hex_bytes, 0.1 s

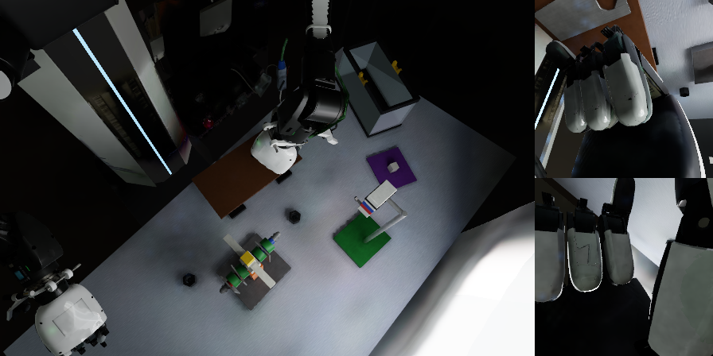R -364 728 -29, 8 99 7, -62 -1 78, 45, tips 39 102 69, 40 33 75, 23 74 8, 39 72 -5, 53 72 -17. L 21 706 406, -32 44 84, -41 73 -55, 42, tips 29 -106 73, 31 -38 76, 19 -74 9, 32 -73 -5, 47 -73 -20. Camera 857, 0 93 36, 100 0 0

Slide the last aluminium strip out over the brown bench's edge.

80080080080080080078880080080080080080080080080080080080080080080081F80881D8027FB8067E2800800800800800800800800800800800800800800800
